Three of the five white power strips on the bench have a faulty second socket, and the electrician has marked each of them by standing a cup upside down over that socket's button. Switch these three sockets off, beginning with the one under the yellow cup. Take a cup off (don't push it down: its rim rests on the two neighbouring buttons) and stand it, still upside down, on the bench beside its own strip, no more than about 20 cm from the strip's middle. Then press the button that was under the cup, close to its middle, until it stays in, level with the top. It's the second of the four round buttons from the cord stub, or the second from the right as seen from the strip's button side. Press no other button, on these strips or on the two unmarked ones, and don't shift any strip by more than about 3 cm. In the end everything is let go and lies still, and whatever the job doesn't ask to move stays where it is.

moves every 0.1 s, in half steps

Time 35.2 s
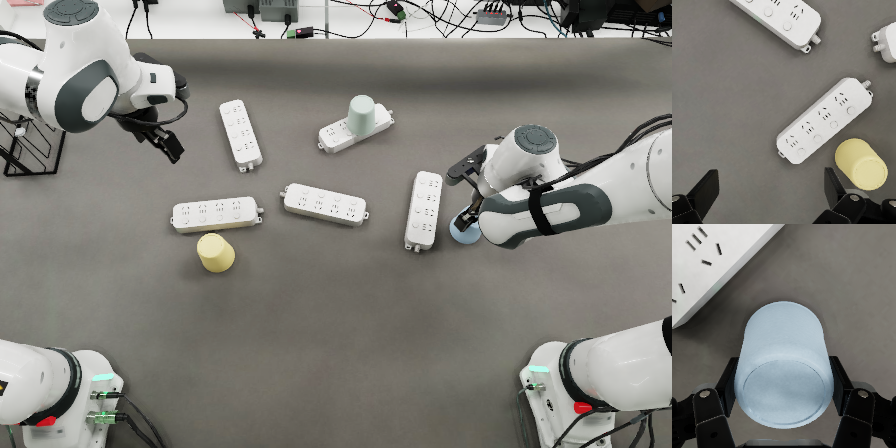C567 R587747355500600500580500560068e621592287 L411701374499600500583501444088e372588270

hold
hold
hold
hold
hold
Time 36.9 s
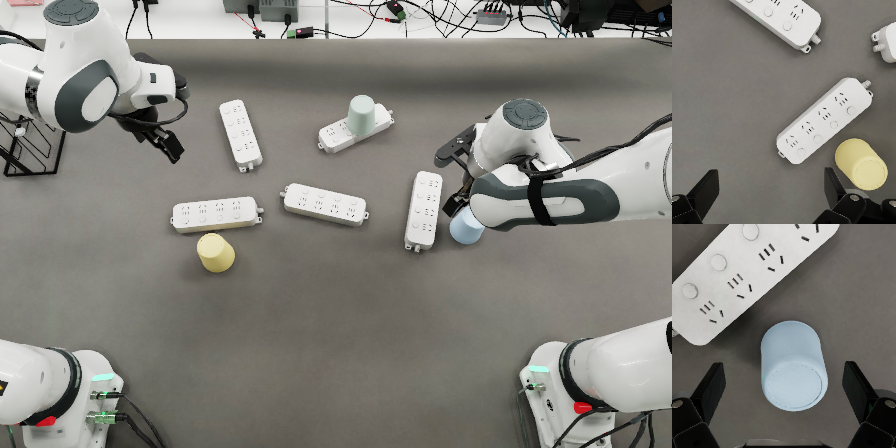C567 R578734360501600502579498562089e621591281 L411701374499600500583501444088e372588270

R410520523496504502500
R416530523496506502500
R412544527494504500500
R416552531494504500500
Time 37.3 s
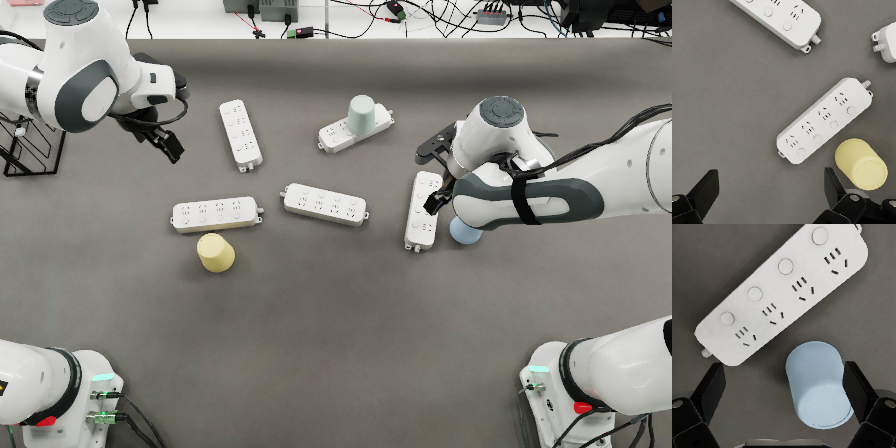C567 R567734361500600502579499561089e618592285 L411701374499600500583501444088e372588270

R420554531494502500500
R440550529
R454554525
R466556521
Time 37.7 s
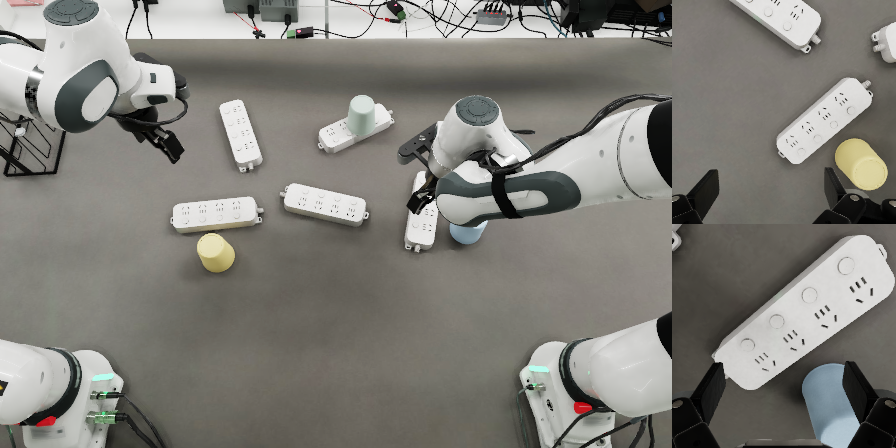C567 R560737363500600501579500561089e615594291 L411701374499600500583501444088e372588270

R472558520
R472556520
R474552520
R478550520
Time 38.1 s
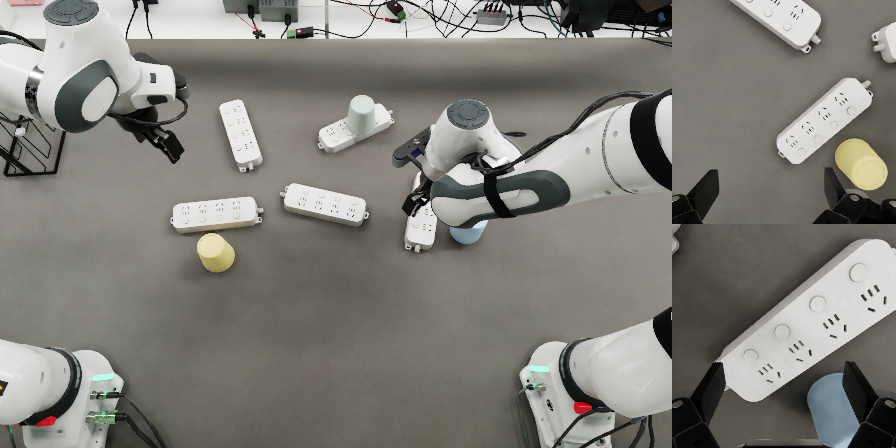C567 R558741363500600499579500561089e613596296 L411701374499600500583501444088e372588270

R482550520
R484550520
R486550520
R486544518
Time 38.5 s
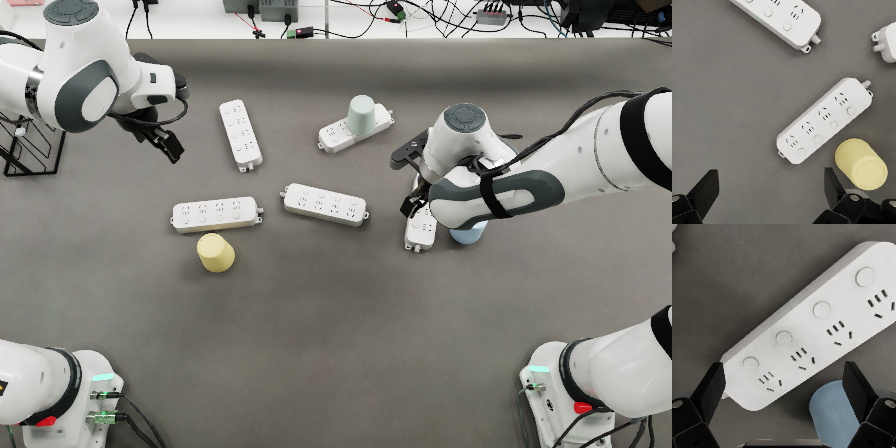C567 R557744363500600499579500561089e612597298 L411701374499600500583501444088e372588270

R488538518
R488534518
R488530518
R488530518
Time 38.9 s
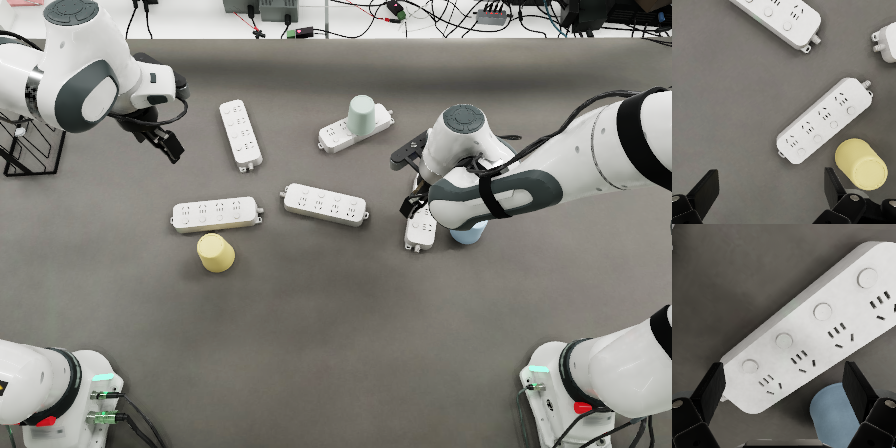C567 R557745364500600499579500561089e612598299 L411701374499600500583501444088e372588270

R488530518
R490530514
R492526508
R496518502
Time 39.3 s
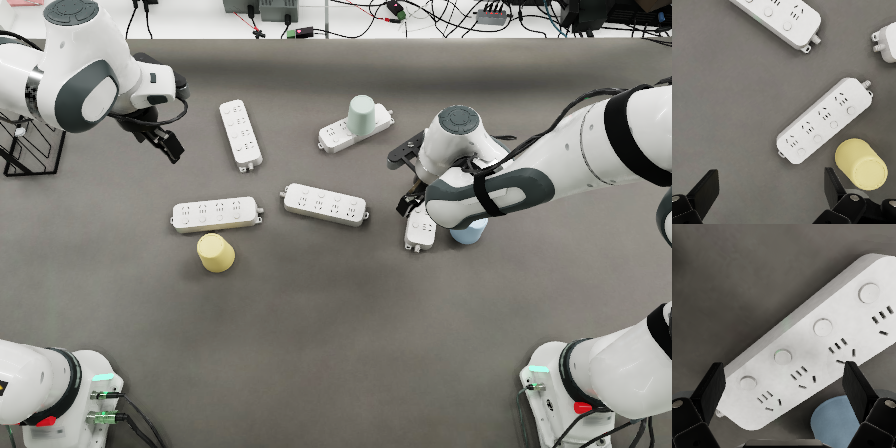C567 R556748366500600500580500560089e610599302 L411701374499600500583501444088e372588270

R498508500
hold
R502492498
R504490498
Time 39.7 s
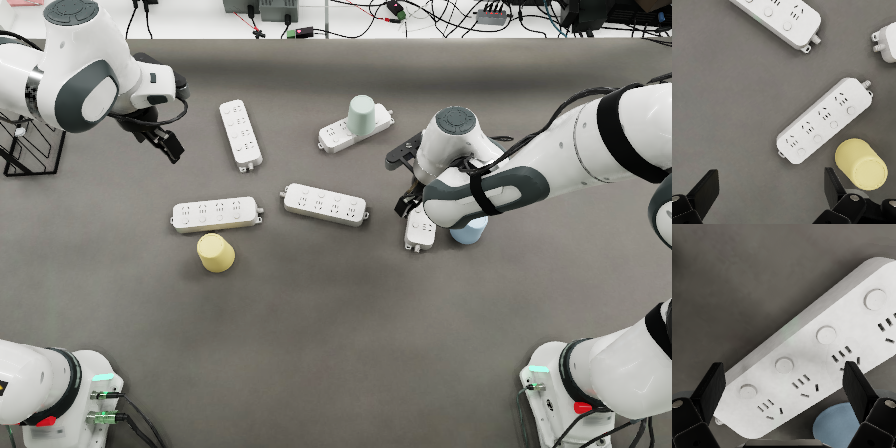C567 R555750366500600499580501560089e610600303 L411701374499600500583501444088e372588270

R504492496
R504492496
R504492496
R504492496
R504492496
R504492496
R506494494
R506496494
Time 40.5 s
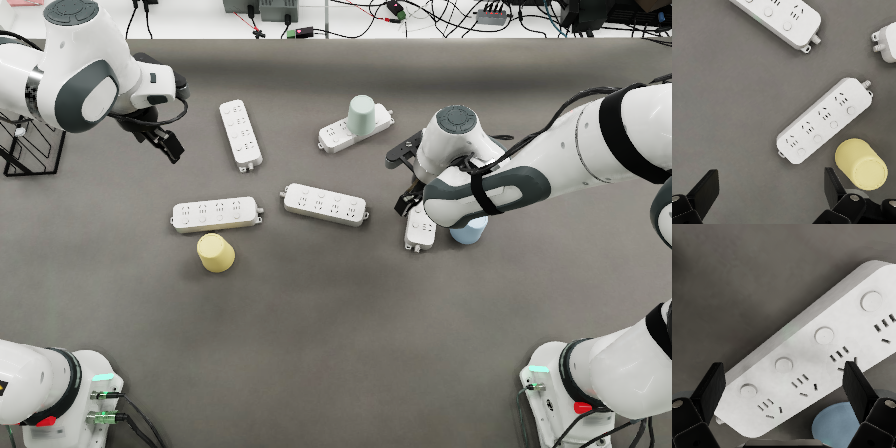C567 R555749366499600500580501560089e610600303 L411701374499600500583501444088e372588270

R506498492
R504500494
R502500496
hold
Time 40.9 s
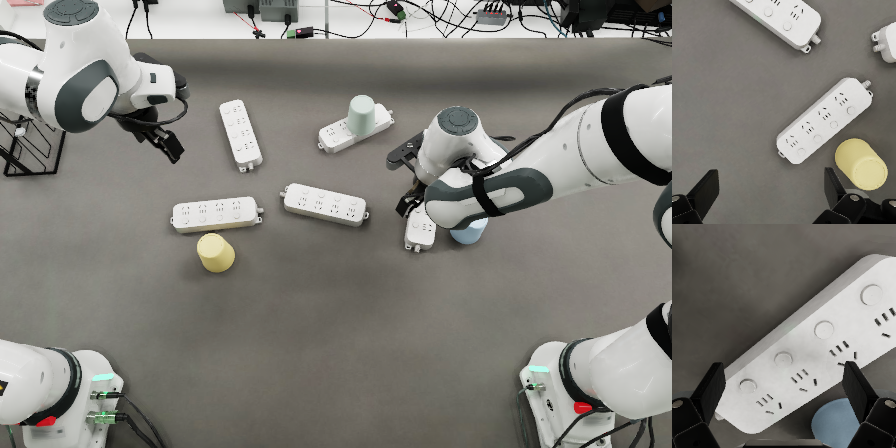C567 R556749366500600500580500560089e610600302 L411701374499600500583501444088e372588270

hold
hold
R500500500500502500460
R500502500500502500460
R500502500500500500460
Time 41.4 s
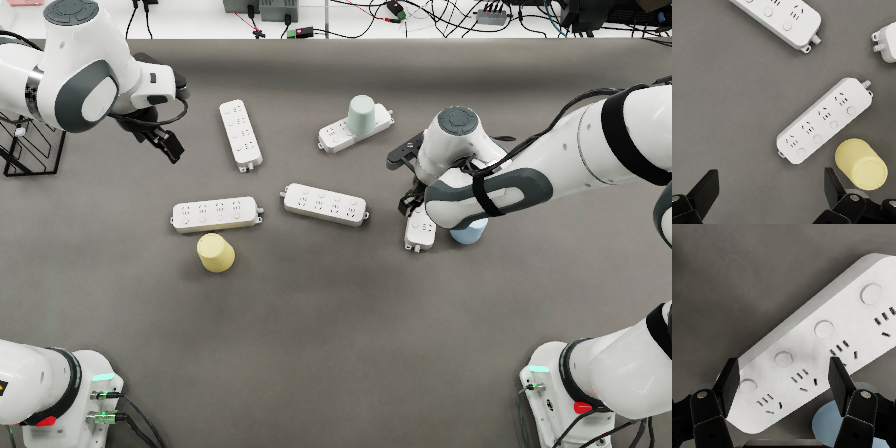C567 R556749366500600500580500560063e610600302 L411701374499600500583501444088e372588270

R500502500500500500460
R500502500500500500460
R500502500500500500460
R500504500500500500470
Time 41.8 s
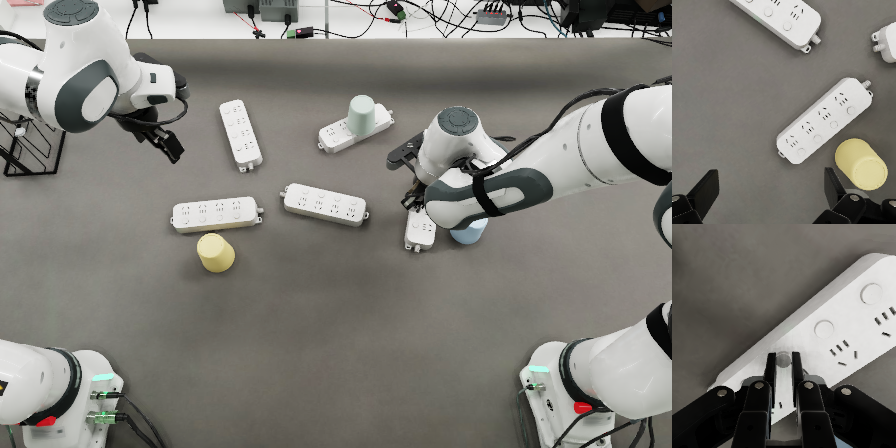C567 R556749365500600500580500560010e610600302 L411701374499600500583501444088e372588270

R498506502500500500486
R498510502500500500495
R496514504
R496518504
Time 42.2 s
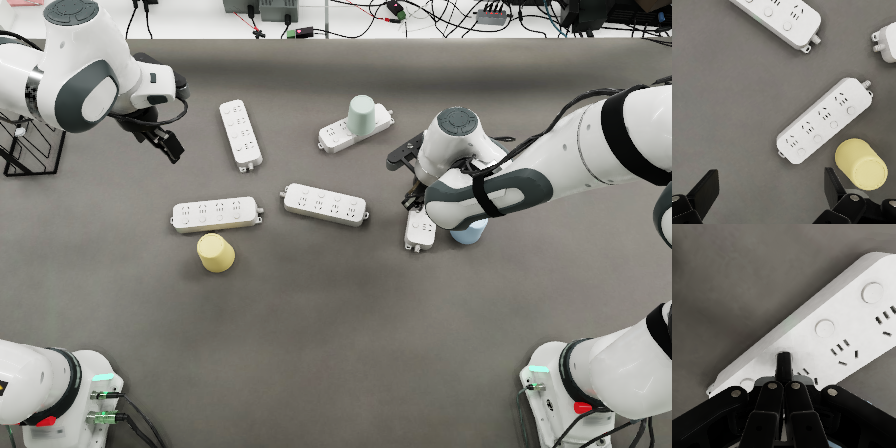C567 R556749365500600500580500560000e610600302 L411701374499600500583501444088e372588270

R496522506
R498528506
R498532506
R496536506
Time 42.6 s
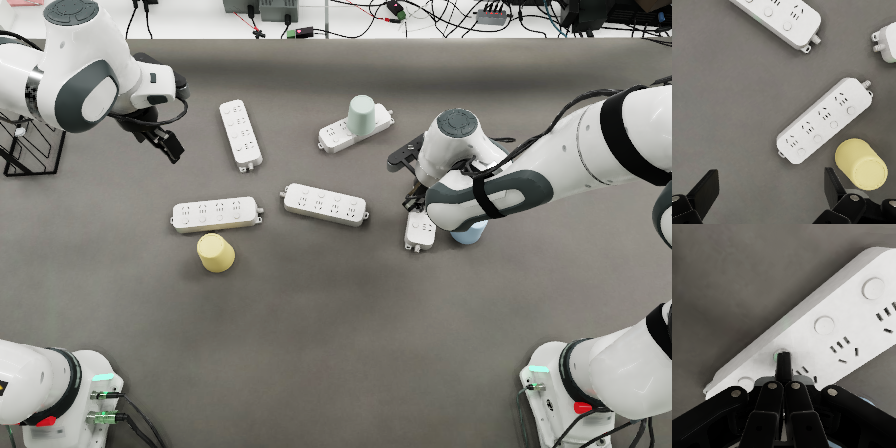C567 R557750365501600499580500560000e610600302 L411701374499600500583501444088e372588270

R494540506
R490538508
R490540508
R492544506
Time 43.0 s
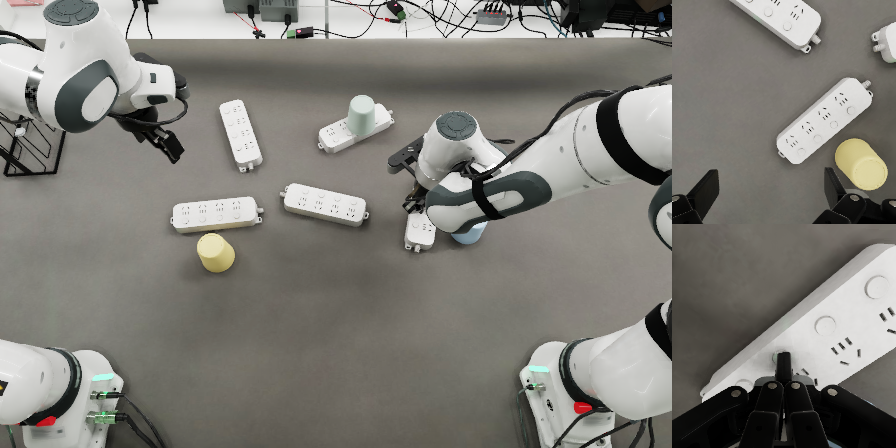C567 R557751364501600500580499560000e610600303 L411701374499600500583501444088e372588270

R492546506
R494552504
R500500500500500500500
hold
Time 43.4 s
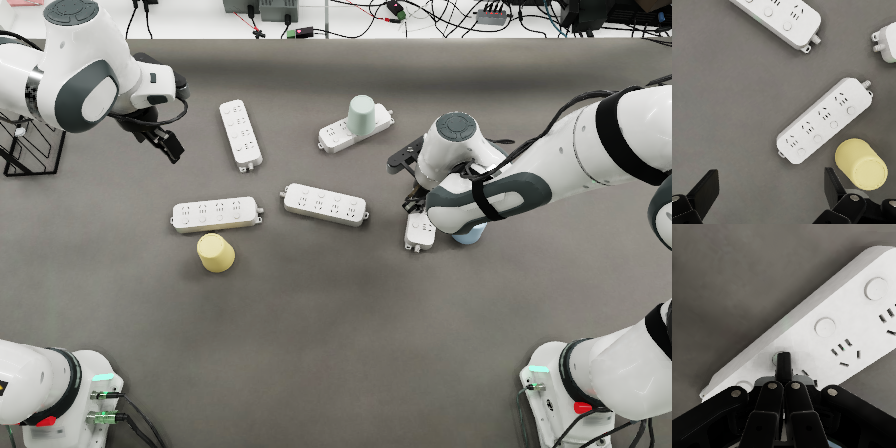C567 R557751365501600500580499560000e609600303 L411701374499600500583501444088e372588270

hold
hold
R500478500500500500540
R500456500500500500540
R500418500500500500540
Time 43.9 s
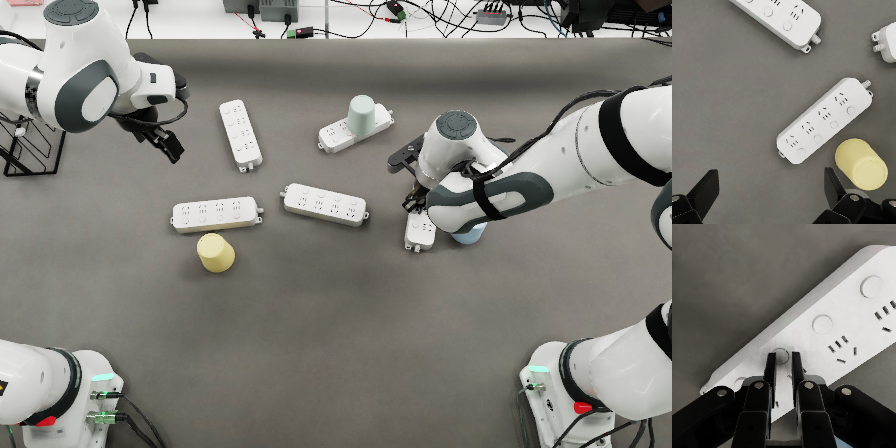C567 R557750365502600500580498560015e610600302 L411701374499600500583501444088e372588270

R498388500500500502540
R490366512500502504540
R484356526500500504540
R473382548498500504536
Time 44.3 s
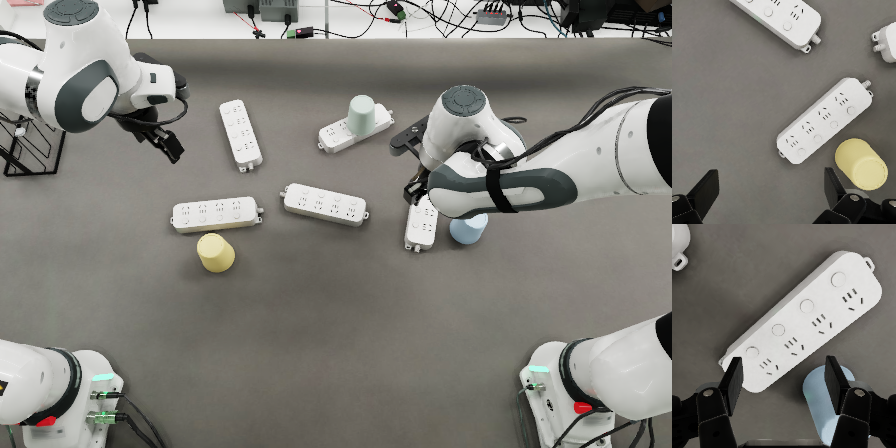C567 R557733366503600502581497559065e614594291 L411701374499600500583501444088e372588270

R461414565498500506523
R453446575496500506511
R447478585494500506500
R441500593492498506500
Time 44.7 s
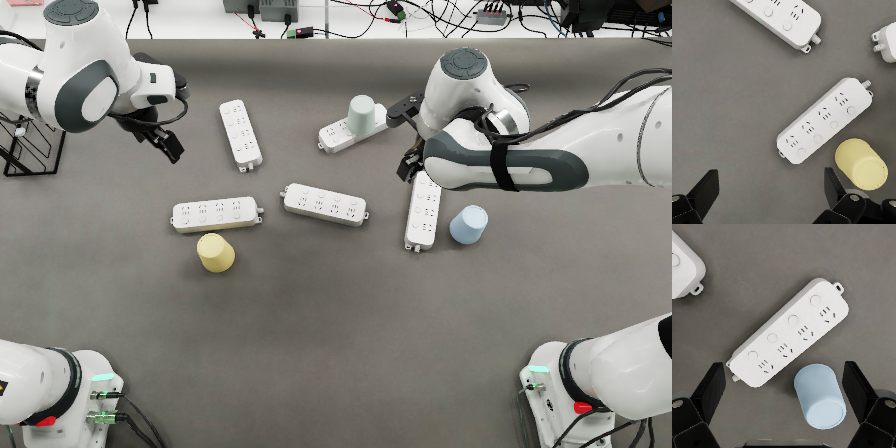C567 R553719374503600504582495557088e615593288 L411701374499600500583501444088e372588270

R436516599492498506500
R434526607492498506500
R436528613494498506500
R438528613494498504500
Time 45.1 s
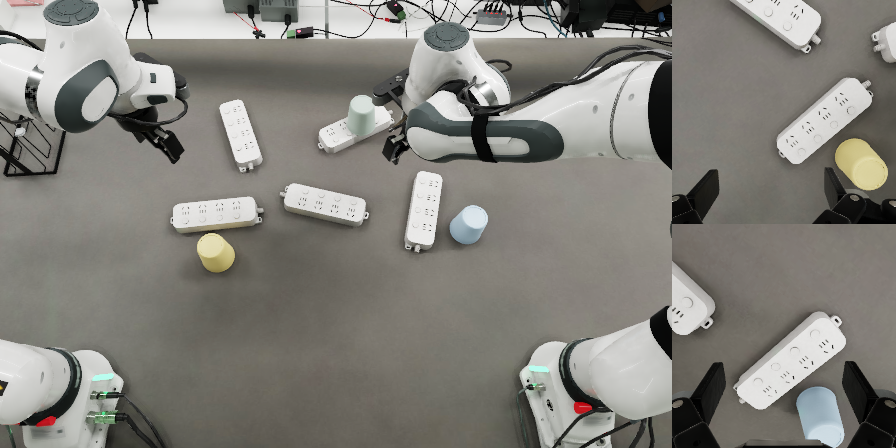C567 R545718386501600502583498556088e611598299 L411701374499600500583501444088e372588270

R440526615496498502500
R440524615
R440524613
R440524613
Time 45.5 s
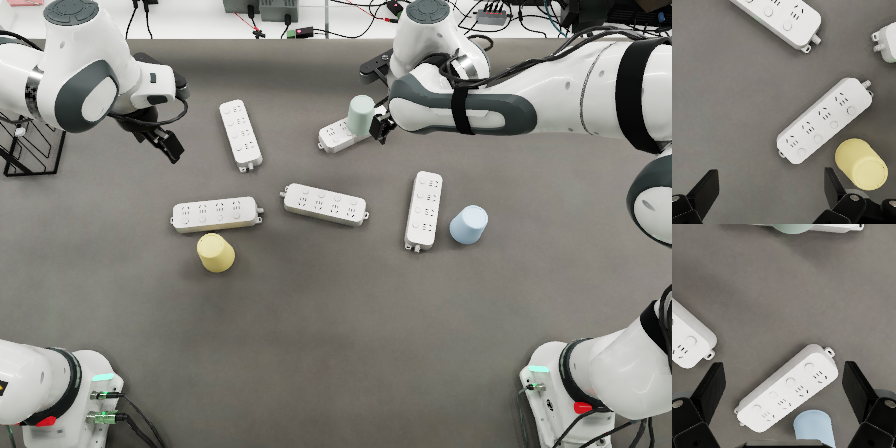C567 R539717399500600502583499556088e607605310 L411701374499600500583501444088e372588270

R438526613496498502500
R438526611
R438530613
R440532613
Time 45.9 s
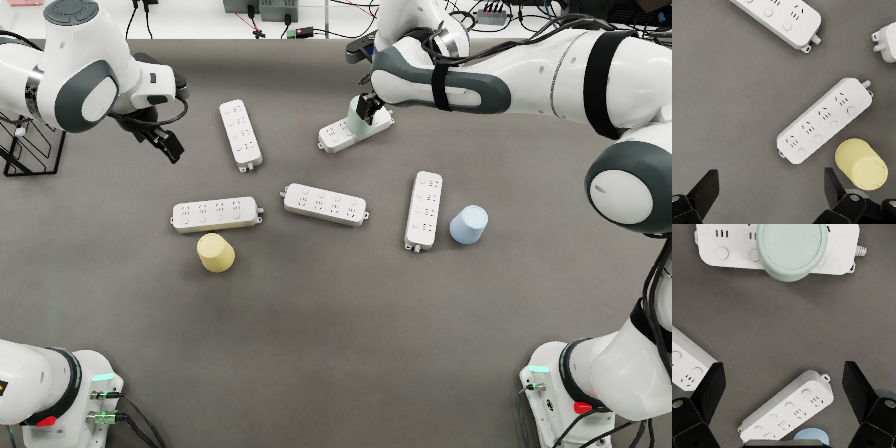C567 R532717412500600501584499555088e601614319 L411701374499600500583501444088e372588270

R442534607498498502500
R455536589
R461542577
R467544567
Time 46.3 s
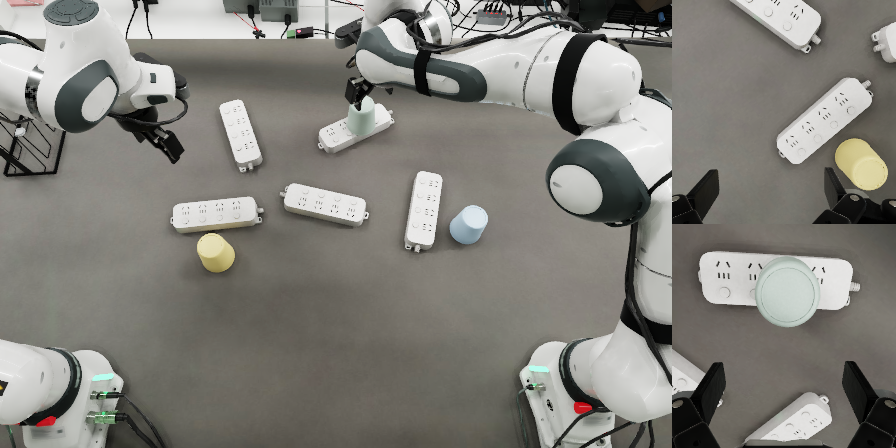C567 R526718422499600500584500553088e596625326 L411701374499600500583501444088e372588270

R471542562
R473542556
R477540550
R481538540
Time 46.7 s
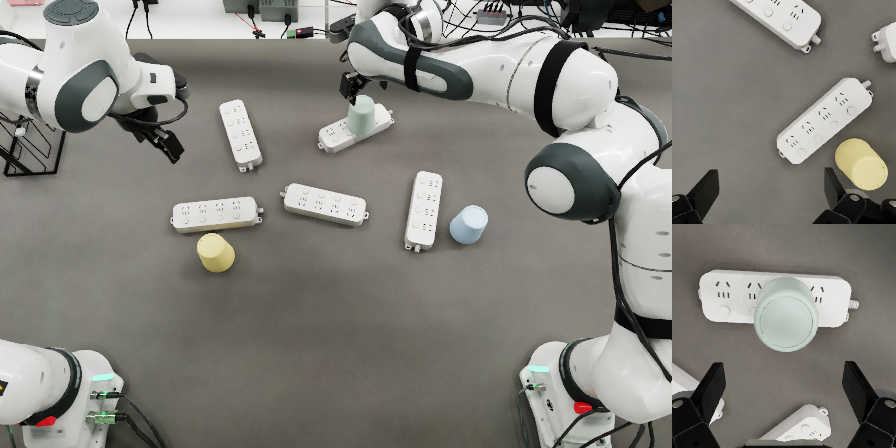C567 R524720426499600500585500553088e594633329 L411701374499600500583501444088e372588270

R488540532
R490542528
R494544524
R494546522
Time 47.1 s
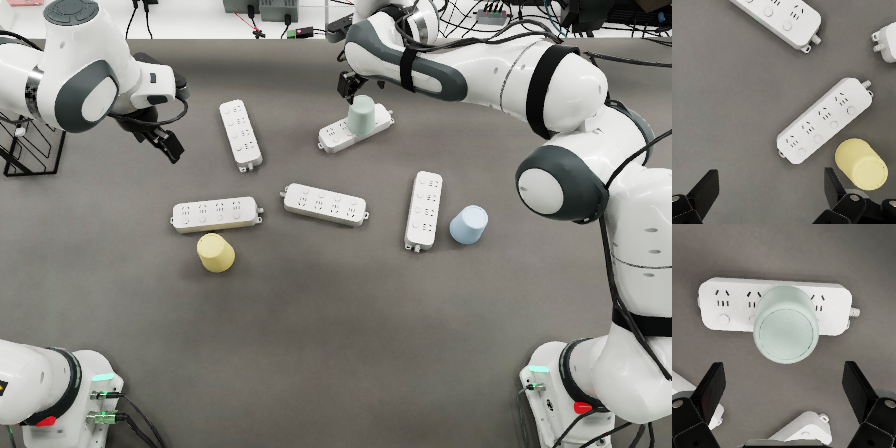C567 R522722428499600500585501553088e592637331 L411701374499600500583501444088e372588270

R494544520
R494540520
R496534518
R496532518
